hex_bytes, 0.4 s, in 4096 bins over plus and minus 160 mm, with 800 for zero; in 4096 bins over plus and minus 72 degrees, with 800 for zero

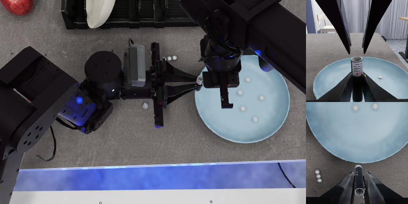R 126 720 277, 1 100 -2, 3 -2 -100, 17. L 99 755 276, 100 0 4, 4 0 -100, 12. Camera 845, 2 95 30, 100 -2 0

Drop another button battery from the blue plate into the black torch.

AE37C9BB1802802806CCC800800800800800800FFF
